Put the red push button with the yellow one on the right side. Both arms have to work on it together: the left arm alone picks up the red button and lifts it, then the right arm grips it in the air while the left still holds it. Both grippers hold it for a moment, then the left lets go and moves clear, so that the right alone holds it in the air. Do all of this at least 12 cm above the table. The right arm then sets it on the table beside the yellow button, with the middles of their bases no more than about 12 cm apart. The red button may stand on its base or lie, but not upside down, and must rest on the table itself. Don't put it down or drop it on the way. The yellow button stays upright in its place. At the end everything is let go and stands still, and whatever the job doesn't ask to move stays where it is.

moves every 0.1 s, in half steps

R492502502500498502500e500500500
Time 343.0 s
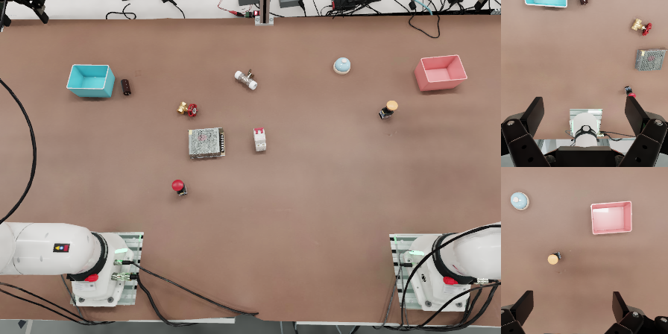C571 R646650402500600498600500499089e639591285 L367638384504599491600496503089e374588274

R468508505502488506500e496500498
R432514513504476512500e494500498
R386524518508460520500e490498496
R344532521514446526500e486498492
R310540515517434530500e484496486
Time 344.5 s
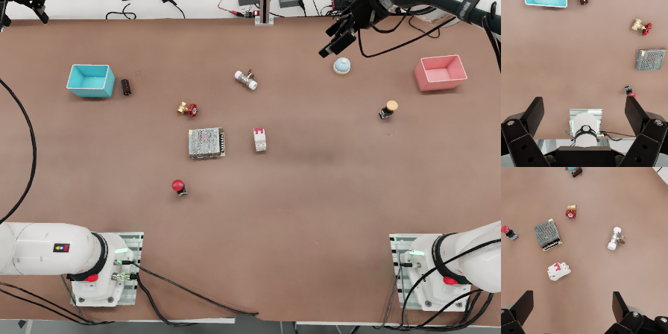C571 R539667389441581501529520594089e627590282 L367638384504599491600496503089e374588274

R378520392536458527500e503488452
R402518398532464523500e507488454
R424518409530470519500e509490458
R445514421526476516500e511490462
R465508437522484512500e513492466
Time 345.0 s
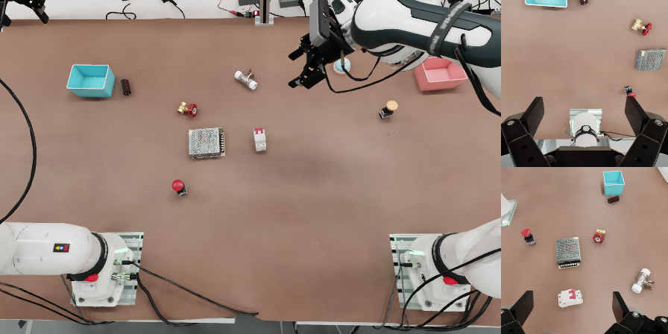C571 R518673373432573499505505600089e625590278 L367638384504599491600496503089e374588274

R487502456516490508500e517492470
R502494472510496506500e518492474
R512486484506498506500
R514484490504500506500
R514484490504500504500
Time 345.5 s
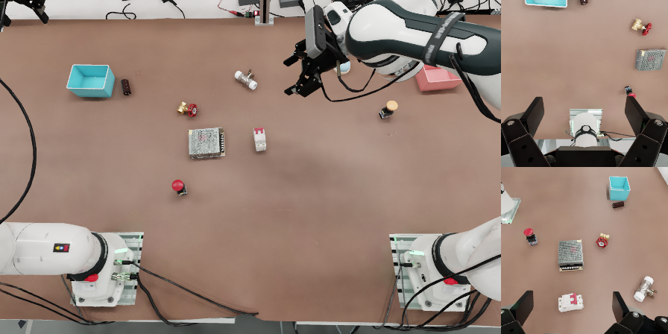C571 R516674370431572500502502600089e625589277 L367638384504599491600496503089e374588274

R512486488
R508488486
R506492490
R504496494
hold
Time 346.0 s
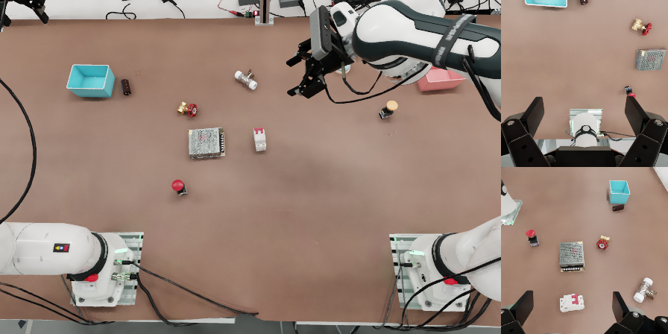C571 R518672368429571501501500600089e628589274 L367638384504599491600496503089e374588274

R498504504
R496504504
R496502506
R496502506
R496502506
R496502506
R496502506
R496502506
R496502506 L506506502e500500500
R496502506 L522522504500504500500e502500498
R496502506 L550548511502510500500e506498494
R496502504 L582580513502518500500e508498490
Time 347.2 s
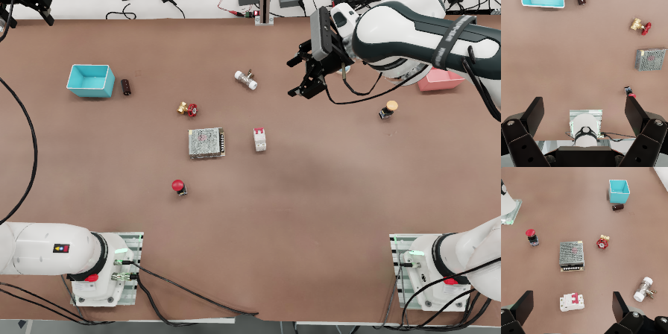C571 R518673368430571501502500600089e628589274 L370641385504599490600496500089e375588274

R496500504 L614612510504524500500e512498484
R496498504 L640638496504528500500e512496476
L660660477504532500500e513496470
L671676449506536500500e511494460
L675686417506538498500e507494452
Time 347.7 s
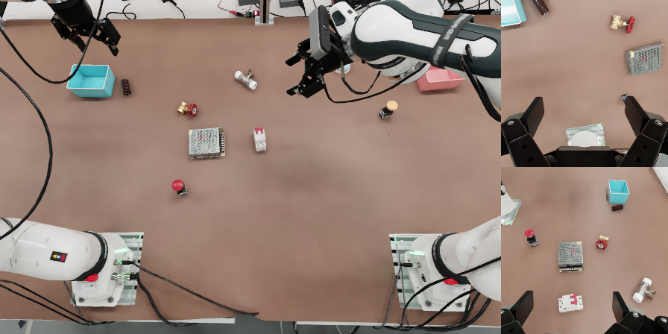C571 R517672369429571501502500600089e627589275 L399670386501600491598497479089e378588274

L670690385508540498500e503492444
L657688353508540498500e497492438
L637682326510540498500e489492432
L611672308510540496500e483492432
L582660297510540496500e477494434
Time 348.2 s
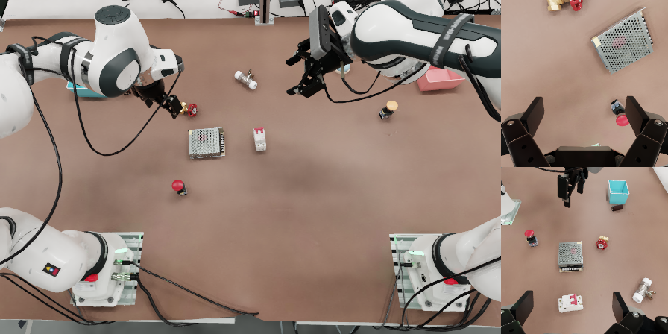C571 R517672369429571501502500600089e627589275 L429709360499600494588498453089e381587269

L554644295510538496500e473494436
L527624302510536496500e471496439
L507602316508534496500e467496443
L491580338508530496500e465496447
L482558366508524494500e465498453
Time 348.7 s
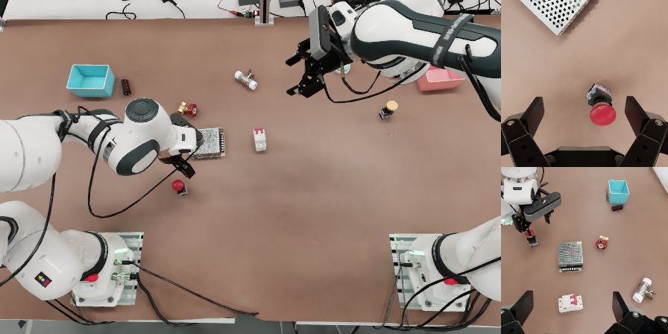C571 R517672369429571501502500600089e627589275 L435735326498600497574500433089e380587264

L480538396508518494500e465498457
L483518430506512494500e467498461
L489500460506506496500e469498467
L496488482504502496500
L500484492504500496500
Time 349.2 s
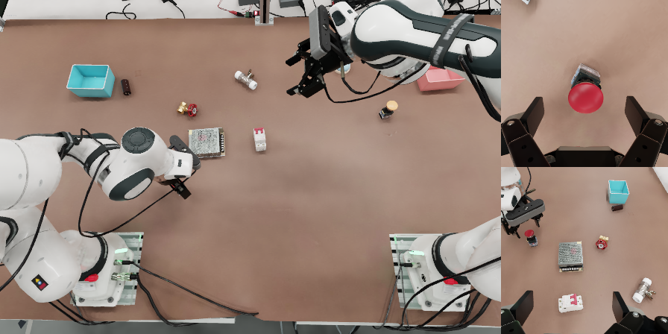C571 R517672369429571501502500600089e627589275 L433740315498600498569500428089e379587262

L500482496504500496500
L500484494
L500484494
L498486494
L498488496
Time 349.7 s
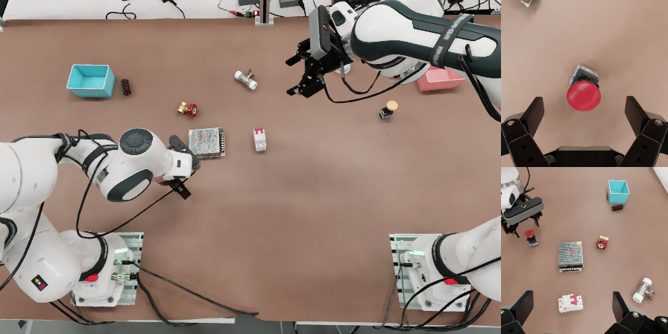C571 R517672369429571501502500600089e627589275 L433739315499600500569500428089e377587260

L496494498
hold
hold
hold
hold
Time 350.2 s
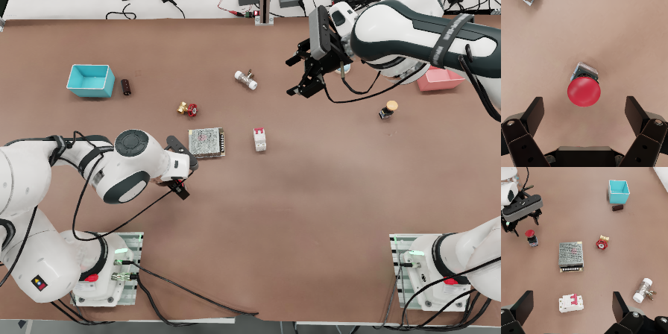C571 R517673369429571501501500600089e627589275 L432738315500600500570500428089e375587259

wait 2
L502504502
L502504502
L502504502
L502504502
L504512502
L504520504
L506524504
L506524506
L508524508
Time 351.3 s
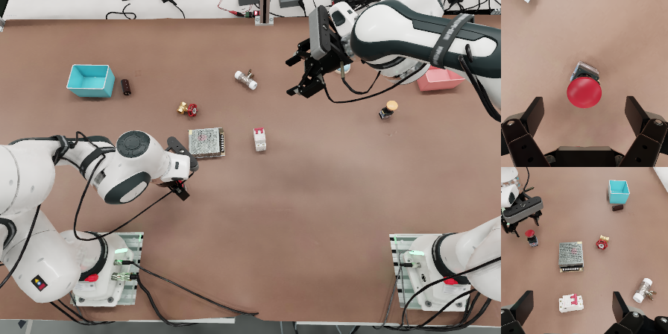C571 R517673369429571501501500600089e627589275 L432739314500600500569500428089e377587260

L510526510
L510526510
L510526510
L510522510
L510516508
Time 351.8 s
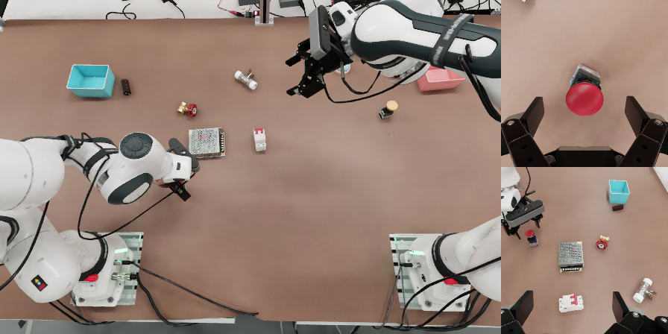C571 R517673369429571501501500600089e627589275 L432743315499600500570500428089e380587263

L510510508
L508508508
L508506508
L508506506
L506506506
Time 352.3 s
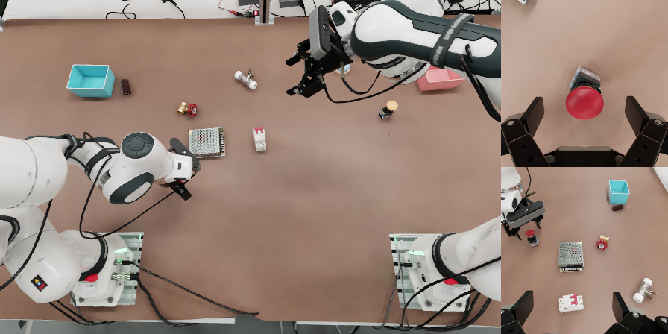C571 R517673369429571501501500600089e627589275 L433743315500600500570500428089e381587265

L504506504
L502504502
hold
hold
hold
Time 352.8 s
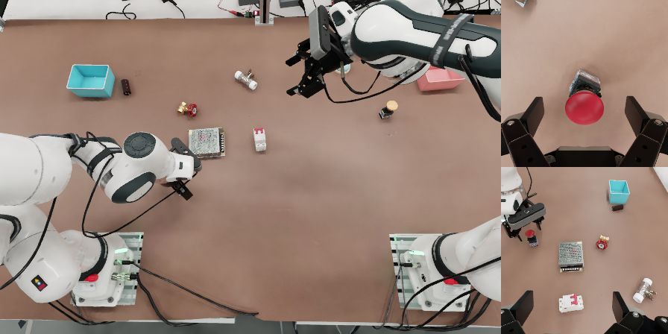C571 R517673369429571501501500600089e627589275 L433744316500600500570500428089e383587266

hold
hold
L500498500500500498460
L500500500500500498460
L500500498500500500460
L500500498500500500460
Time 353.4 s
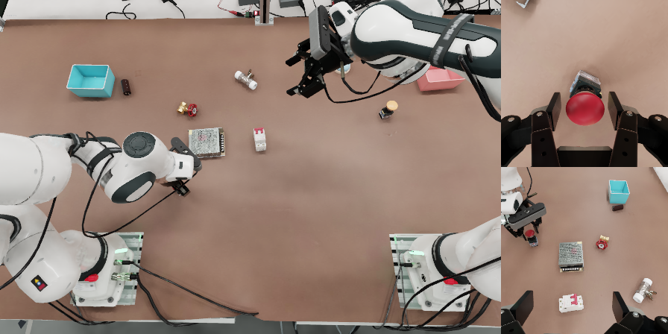C571 R517673369429571501501500600089e627589275 L433744316500600500570500428050e383587266

L498500496500500500460
L498500496500500500460
L498500496500500500461
L498500496500500500461
L498476498500500500461
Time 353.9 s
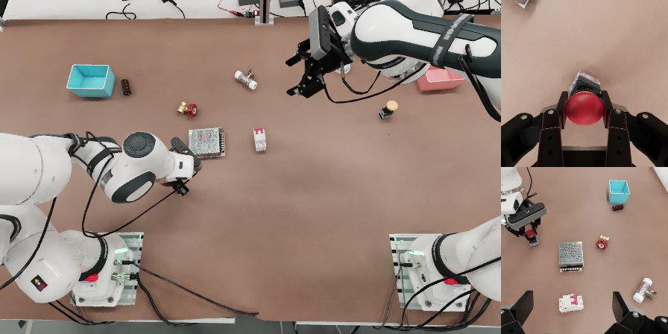C571 R517673369430571501501500600089e627589275 L434744316500600500570500428040e383587266

L500452498
L514408510500502494490
L532368525502504488490
L561354549504508476490
L583356563507510468490
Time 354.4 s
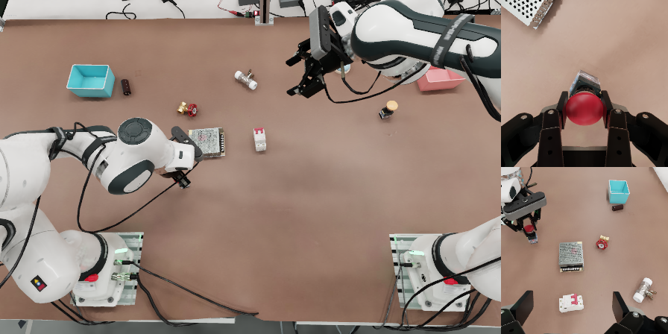C571 R517672369429571501502500600089e627589274 L439730321505600501568497427040e374587259

L595374572505514464490
L601390576503514464490
L605402580503516464490
L609404584503516466490
L610408588503516466490
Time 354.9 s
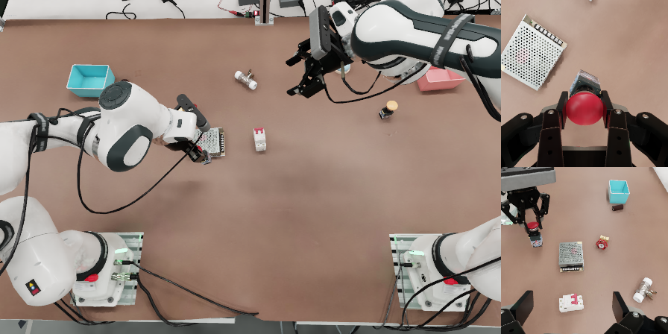C571 R518672369430571501502500600089e627589274 L458710334530595504560484421040e368587259

L614414594503516466490
L616418598503516468490
L616420600505516468490
L618420600505516468490
L618418600505516468490
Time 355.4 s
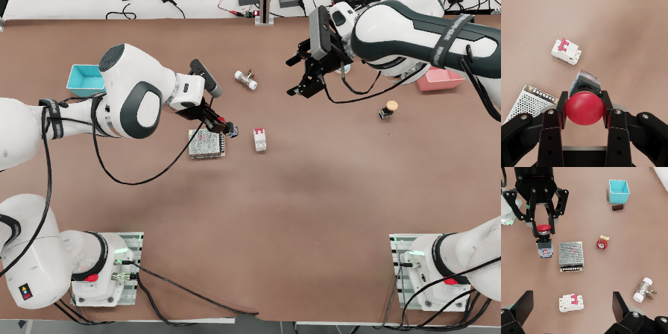C571 R518672369430571501501500600089e627589274 L478694350552586503548474416040e374587267

L618416602505516468490
L620414604505516468490
L622408596507516470490
L626404588506514474490
L623404568504510480490
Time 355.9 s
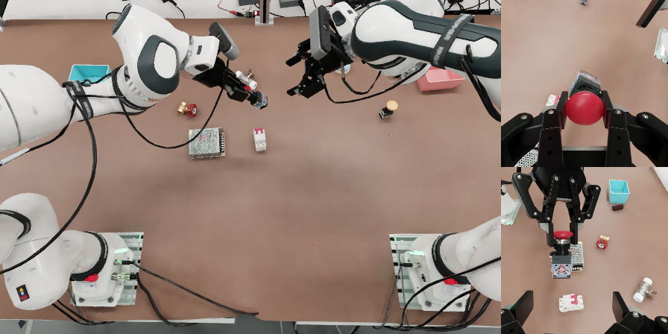C571 R518672369430571501502500600089e627589274 L498677364567574500536468412040e387589274

L617404548504508486490
L595418532502506492490
L580432521
L552456515
L530474515
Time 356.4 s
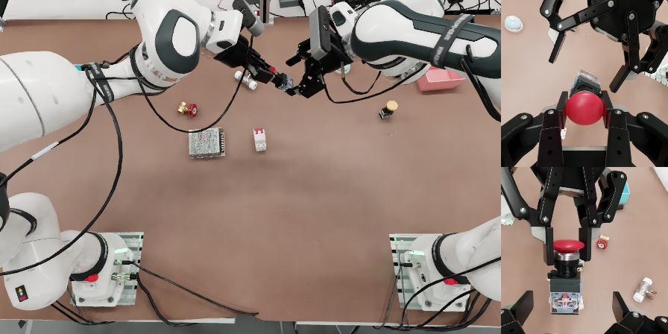C571 R518672369430571501502500600089e627589274 L512665367571570499531468411040e394590277

L514488512
L506492510
L506492510
L506490510
L504492510
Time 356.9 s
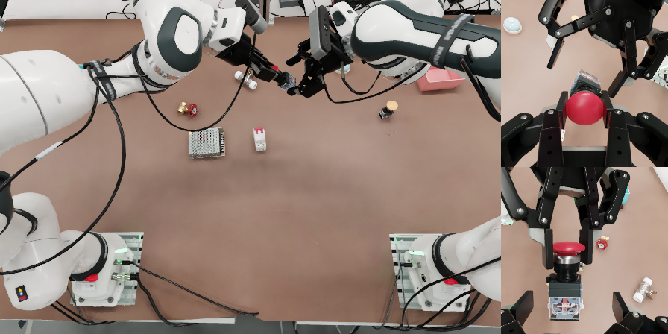C571 R518672369430571501502500600089e627589274 L514664368571570499531467411040e395591277

L500496510
L498500508
L498502506
hold
hold
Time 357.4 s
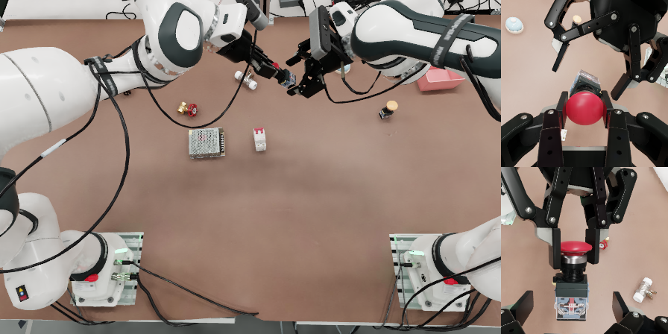C571 R518672369430571501502500600089e627589274 L514664369571571499531467411040e396591278

hold
L500498496
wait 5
R498500496498502502460
R496502494496504502460
R496502494498502502460
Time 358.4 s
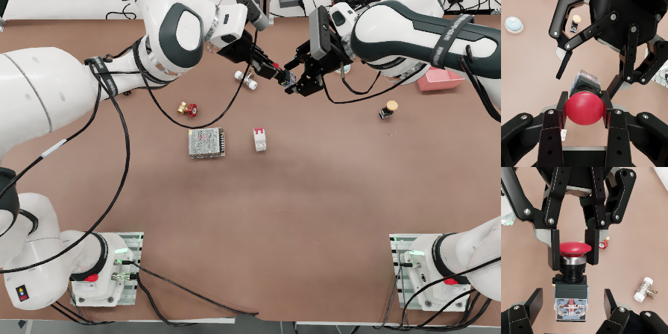C571 R517673369430571501502501600072e627589274 L514664369571571499531467411040e396591278

R498500496498502502460
R498500498500502502460
R498498498500502502460
R498498498500502502464
R498498498500502502465
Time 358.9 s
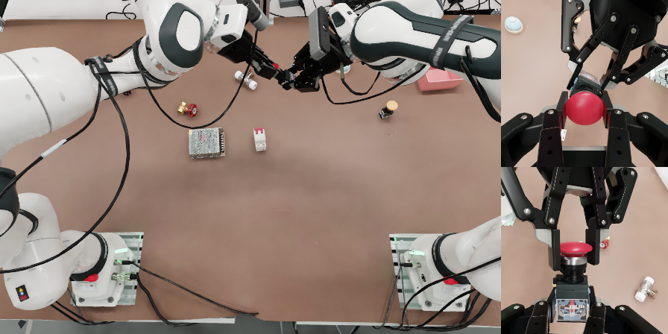C571 R517673368430571501502501600036e627589274 L514664369571571499531467411040e396591278

R498498498500502502465
hold
hold
hold
hold
hold
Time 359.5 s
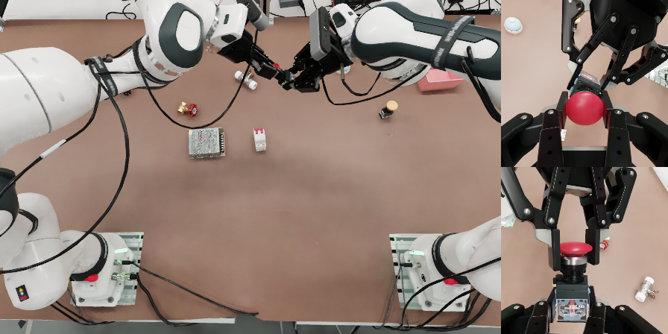C571 R517673368429571501503502600036e627589274 L514664369571571499531467411040e396591278

hold
hold
hold
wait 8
L498502500500500500536
L498502500500500500536
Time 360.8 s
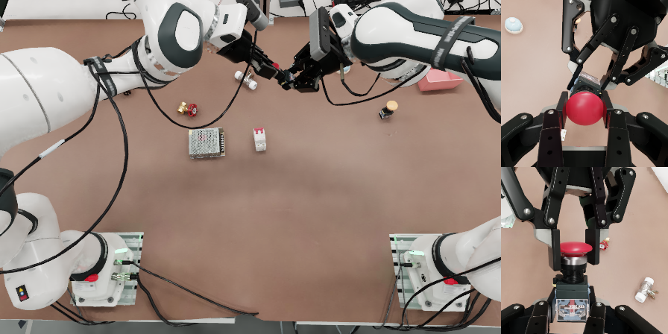C571 R517672368429570501503502600036e627589274 L514663369571571499531467411044e395591277

L486490502500500500536
L474476498500500500527
R502500504 L450450493500502500515
R502498506 L430428489
R502498504 L416414485
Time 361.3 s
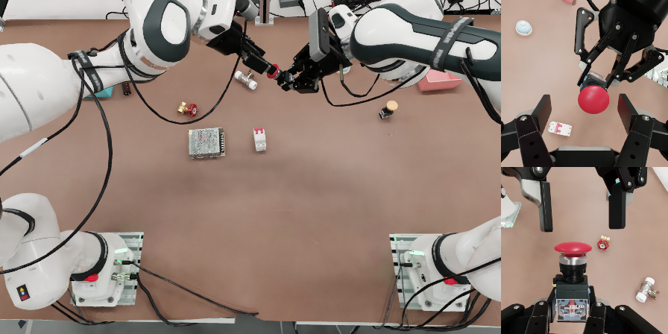C571 R517673368429571501503502600036e627589274 L507657372571571502533469411076e390590276

R502500504 L408408480496506500500
R502500504 L414418479494506500500
R502500504 L424430479496504502500
R502500504 L454460481496504502500
L480484482496504502500
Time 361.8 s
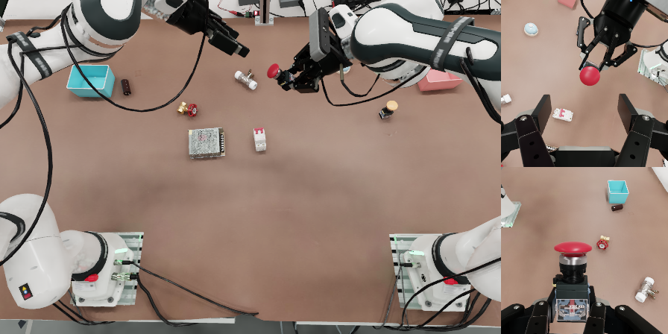C571 R517673368429571501503501600036e627589274 L492642371572570502533468411076e378587271

L498502484496506502500
L504510488496506504500
L506510490498504504500
L506506490
L506504494
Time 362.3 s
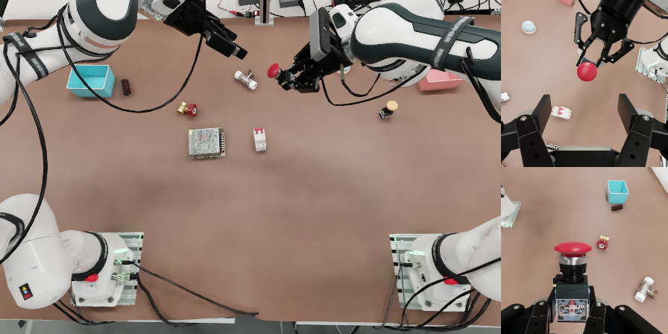C571 R517673368429571502503501600036e627589274 L491642370571570500532468411076e377587270

L506504496
L506502498
L506500502
L504500504
L504500504
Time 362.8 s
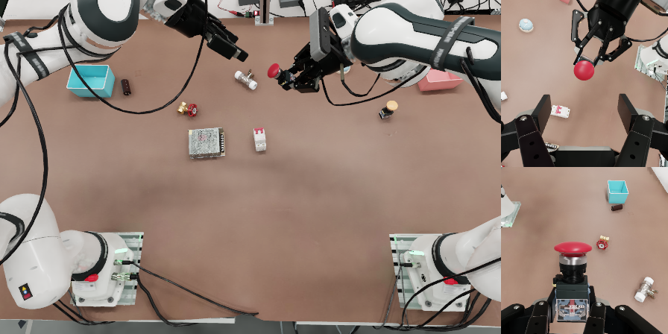C571 R517673368429571502503501600036e627589274 L492642369571571499532468411076e377587271

L502500506
L502500506
L502500506
L502500506
L502500506
L502500506
L502500504
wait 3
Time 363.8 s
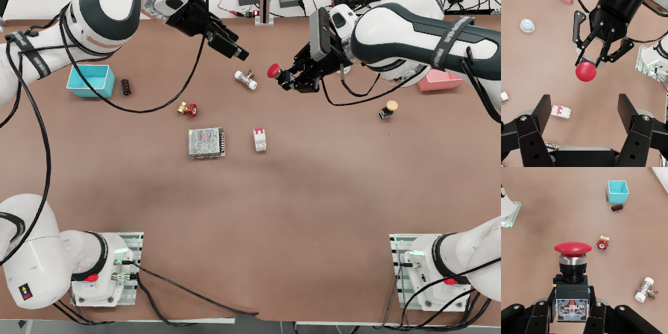C571 R517673368429570501503501600036e628589274 L492643369570571500532468411076e378587271

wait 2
R512508508500500496490e500500502
R544534525502502488490e500500506
R595568548504504478490e504502510
R655610567509506464490e506502514
R715644574509508452490e512502516
R669614547507506462490e510500508
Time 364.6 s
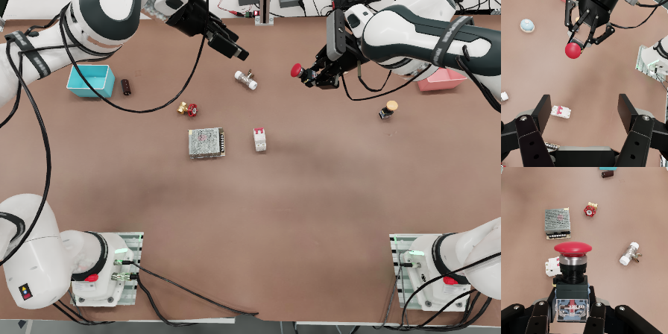C571 R539687379442581505506498600036e628589277 L492643369570571500532468411076e378587271

R693620539507506458490e514500508
R724628528507504452490e518500506
R774646519505504442490e522500508
R710610506503504456490e518500504
R716608490501502458490e520500504
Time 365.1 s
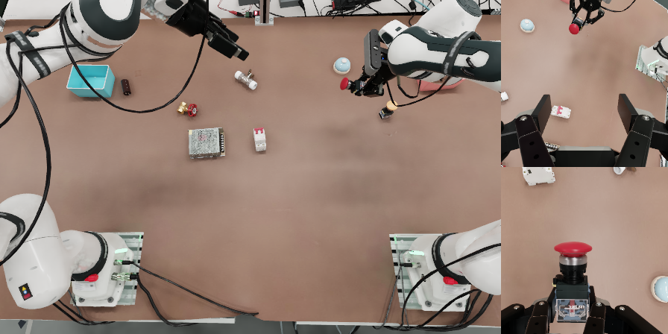C571 R582710385468594506507496600036e631590281 L492643369570571500532468411076e378587271

R717602472499498456490e520500504
R735608456497496454490e524500504
R731604440495496456490e526500504
R697588435495496464490e524500502
R645568439494494472490e520500498
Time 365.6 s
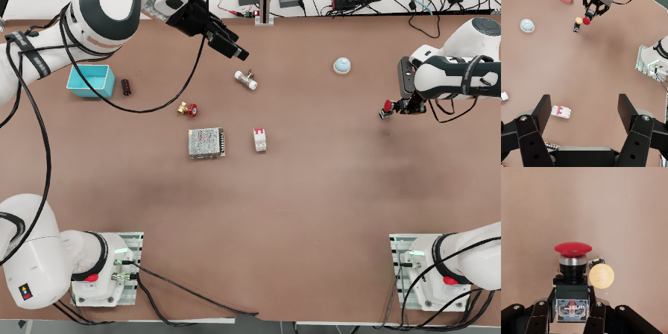C571 R625729378494600500504500600036e635590283 L492643369570571500532468411076e378587271

R589544454498494482490e514498496
R540522473502494490490e508498492
R512510488506496494490
R500502494506496496490
R498502496506496496490
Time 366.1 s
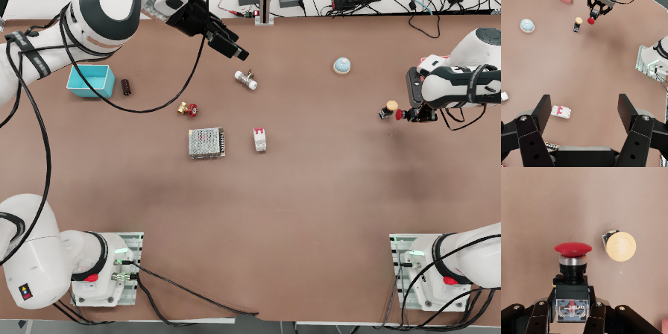C571 R633733374499600498503503600036e636590284 L492643369570571500532468411076e378587271

R498502496506496496490
R496502496506498498490
R496502494
R494500492
R494496494
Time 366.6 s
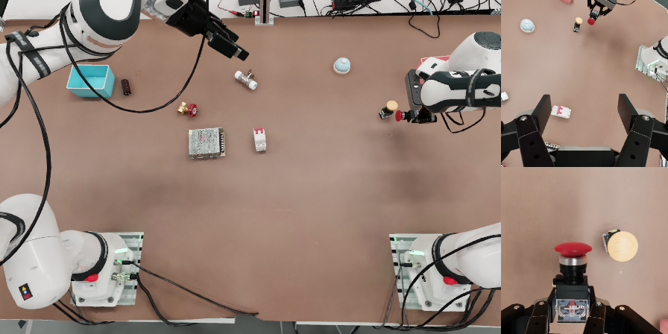C571 R634734373500600500501500600036e636590284 L492643369570571500532468411076e378587271

R494492496
R496490498
R496490498
R498492498
R498496496
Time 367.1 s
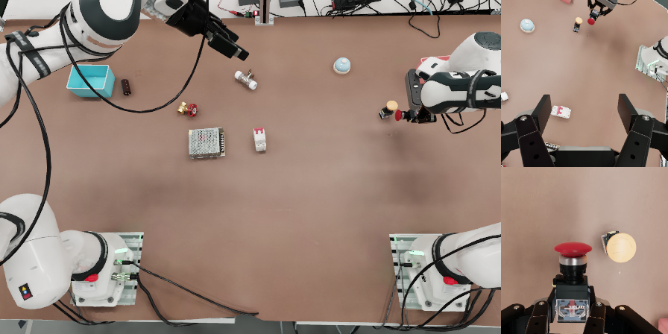C571 R633733373500600501502499600036e636590283 L492643369570571500532468411076e378587271

hold
hold
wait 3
R502530500
R502560500498500502490
R502562502
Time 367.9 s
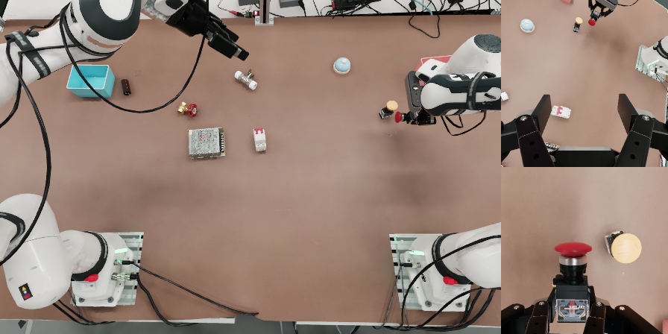C571 R633735372499600500502500600036e636590283 L492643369570571500532468411076e378587271

R502578508
R502584512500498504490
R500584514500496506490
R502568514500496504490
R506560514
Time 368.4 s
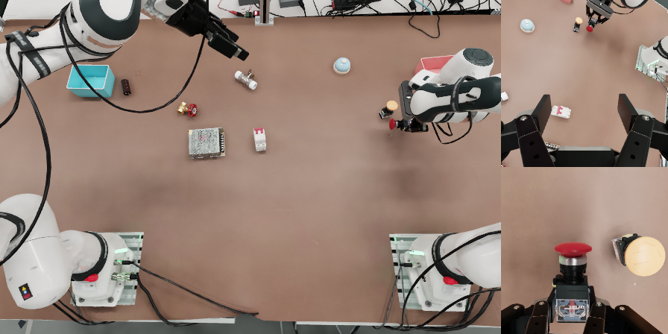C571 R632744371498600499503501600036e633593291 L492643369570571500532468411076e378587271

R508550516
R508546518502496504490
R508544520
R510542518
R510542518
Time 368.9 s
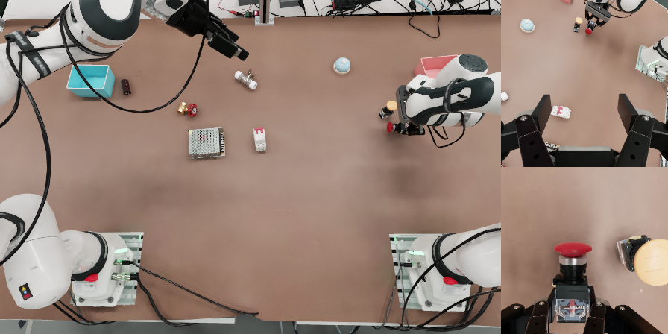C571 R632750370498600499502501600036e632595295 L492643369570571500532468411076e378587271

R510540520
R510540520502498504490
R510536520
R510530520
R510526522
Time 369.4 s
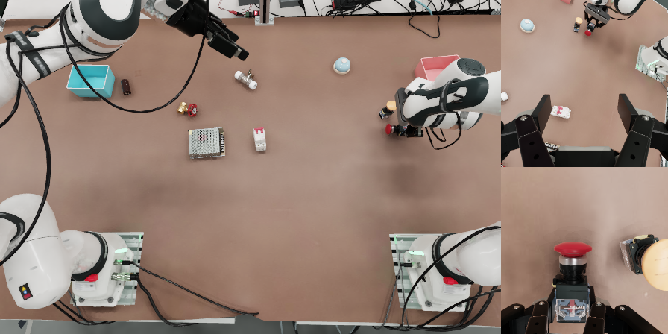C571 R632753370497600500503501600036e632596298 L492643369570571500532468411076e378587271

R508522522
R508522522
R508522520
R510520518
R508516512
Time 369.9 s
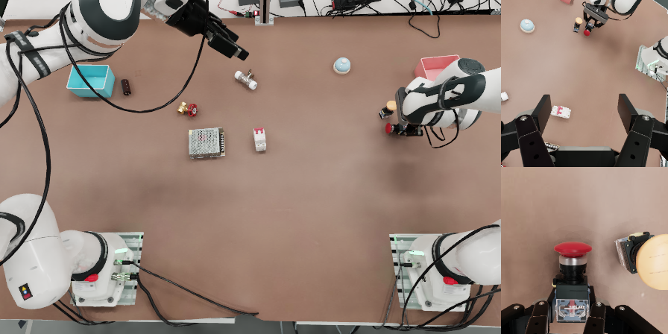C571 R633755372496600500502500600036e631598300 L492642369570571500532468411076e378587271

R504510508
hold
R496496500
R496494496
R498494496
